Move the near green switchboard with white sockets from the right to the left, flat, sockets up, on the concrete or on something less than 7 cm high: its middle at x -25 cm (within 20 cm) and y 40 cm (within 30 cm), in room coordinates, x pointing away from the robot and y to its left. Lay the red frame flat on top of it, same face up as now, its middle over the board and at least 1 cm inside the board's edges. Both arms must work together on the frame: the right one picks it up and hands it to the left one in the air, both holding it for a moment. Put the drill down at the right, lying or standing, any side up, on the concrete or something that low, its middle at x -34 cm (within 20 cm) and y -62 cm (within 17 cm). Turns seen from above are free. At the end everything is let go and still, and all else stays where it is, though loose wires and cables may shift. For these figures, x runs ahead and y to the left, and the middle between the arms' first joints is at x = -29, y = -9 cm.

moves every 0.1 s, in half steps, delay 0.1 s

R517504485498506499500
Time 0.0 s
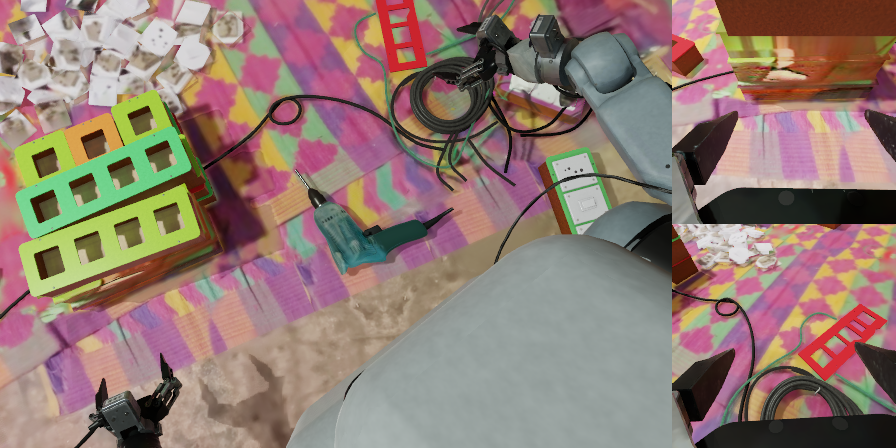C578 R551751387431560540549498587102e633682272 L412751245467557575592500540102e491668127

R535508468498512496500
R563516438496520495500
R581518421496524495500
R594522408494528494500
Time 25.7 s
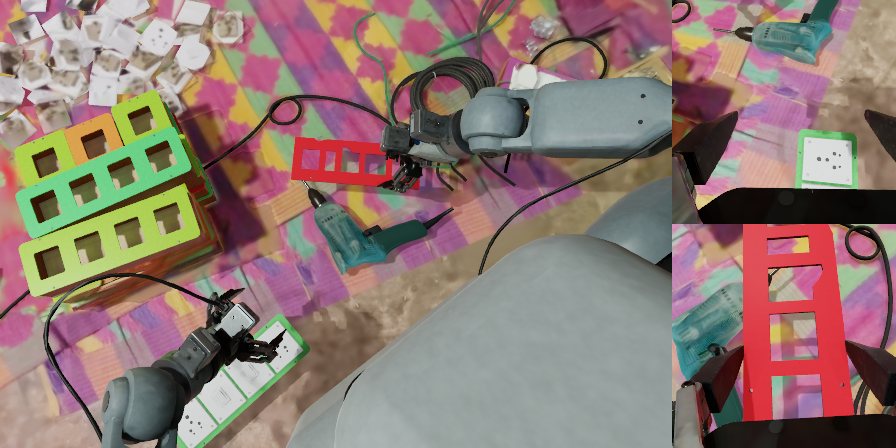C578 R521770333450587503505499600087e633656315 L471757269545578544570500429101e438675149

R471496382499452502490 L593520585497536505500
R472496385497454501490 L583520577496532507500
R474498393497456501490 L577518573497530505500
R477496417499466502490 L555514554498522503500
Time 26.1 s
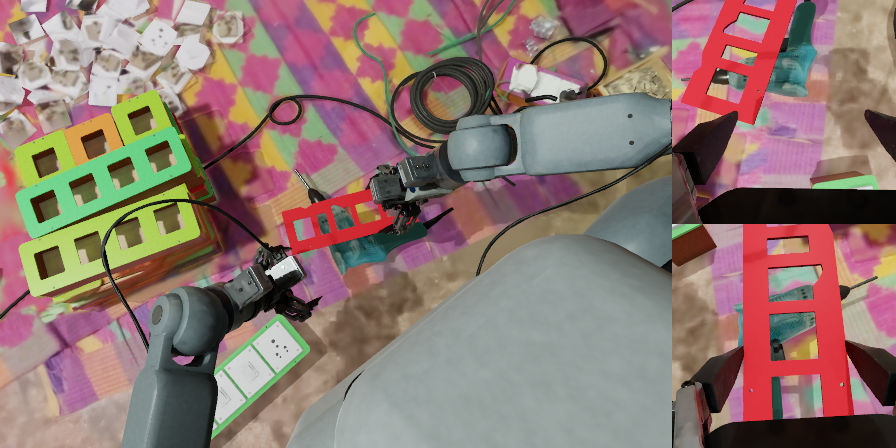C578 R516770310452587486471499596087e631658317 L489761284551581530551500414101e437692172

R484498440499476502490 L537512538498516503500
R491498470500488500490 L515510517498508503500
R493498488 L505504508
hold
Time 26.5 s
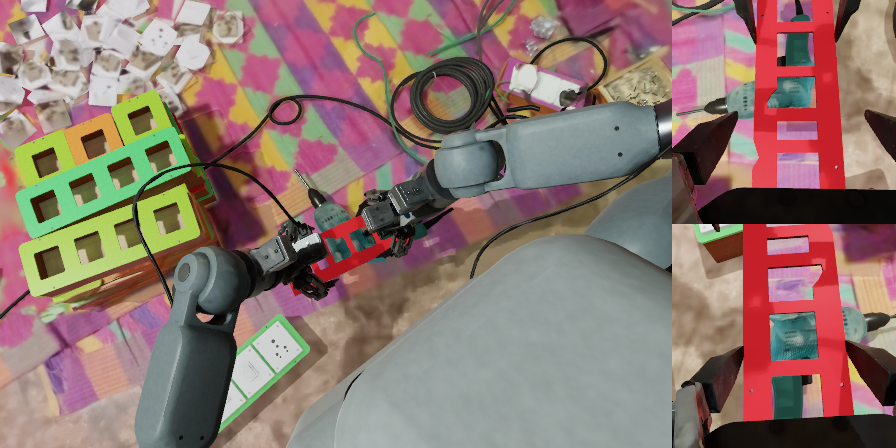C578 R514770300455587479458500591087e628661317 L495763291552582524542500409101e438697185

hold
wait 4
L498510499
L496522500
L496530500
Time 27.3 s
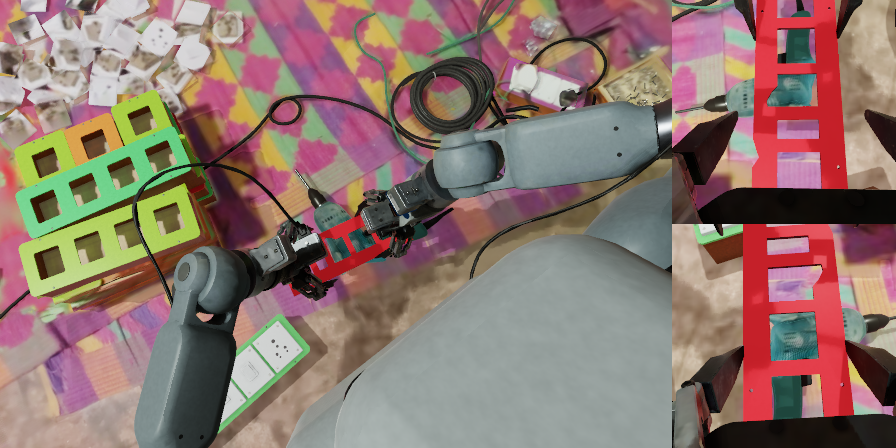C578 R514769300455587479458500591087e628662317 L495764291552582524542500409101e438697185

L498532496
L500530496
L502530497
L504518498
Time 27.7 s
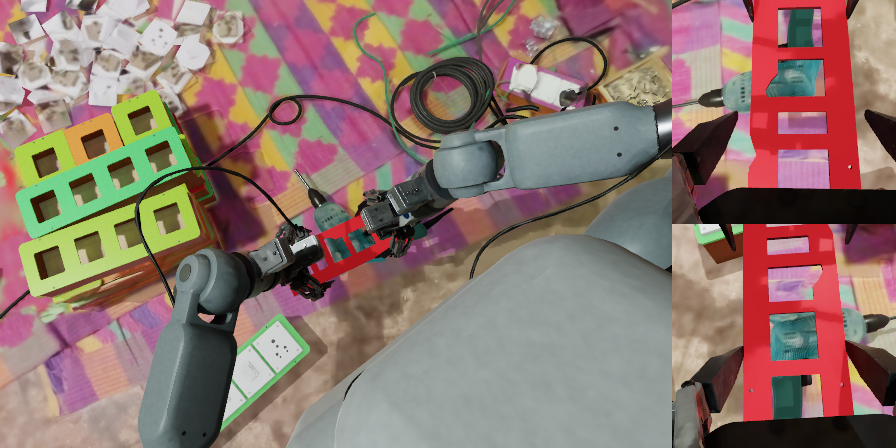C578 R514769300455587479458500591087e628662317 L494769291552582524542500409101e439697185

L502508497
hold
hold
L503500499500500500460
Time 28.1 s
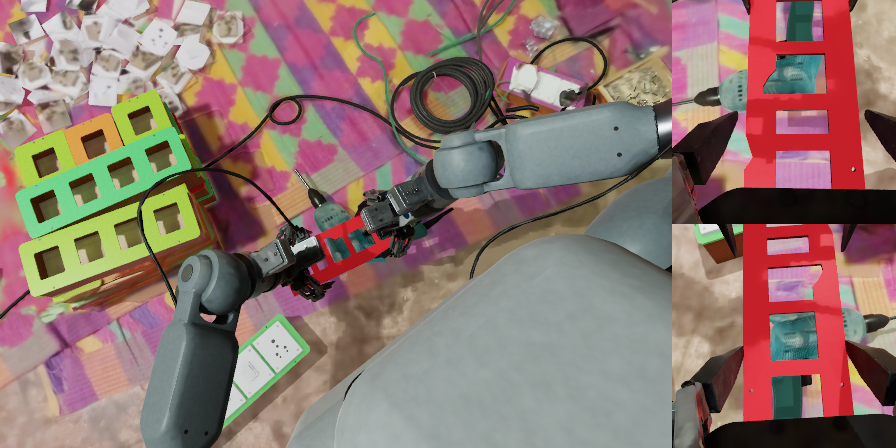C578 R513769300455587479458500591087e628662317 L494771291552582524542500409101e440698186

L503500499500500500460
L503500499500500500460
L503500499500500500460
L503500499500500500460
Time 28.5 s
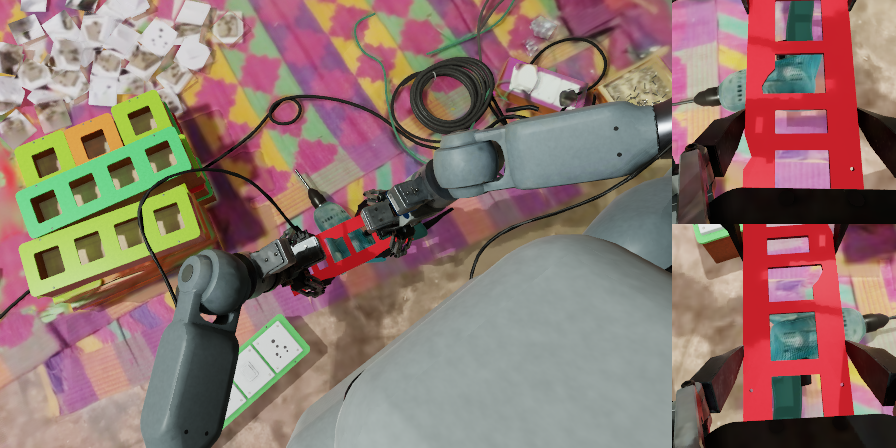C578 R514769300455587479458499591087e628662317 L494771291552582524542500409087e440698185

L503500499501500498460
hold
hold
hold
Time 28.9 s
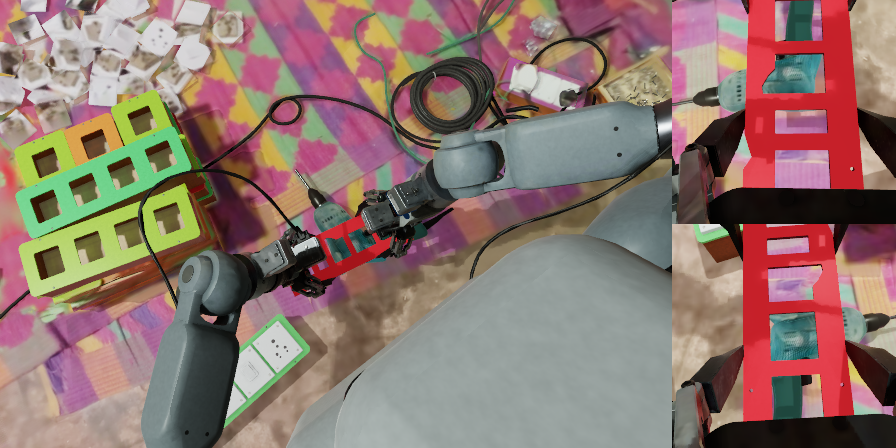C578 R514770300455587479457499591087e628662317 L494771291552582524542500409087e440698185

hold
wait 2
R500498500500500500515
R500498500500500500515
R500498500500500500514 L500498500
